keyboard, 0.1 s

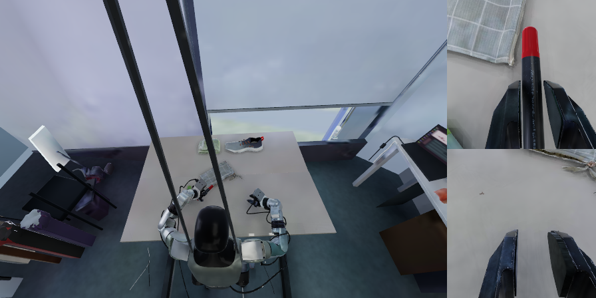R 131 986 429, -72 54 44, 52 1 85, 26. L -137 991 477, 47 75 47, 72 -2 -69, 17. Camera 1052, -2 77 64, 100 2 0

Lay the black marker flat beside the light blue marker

L> a7 q4 x14
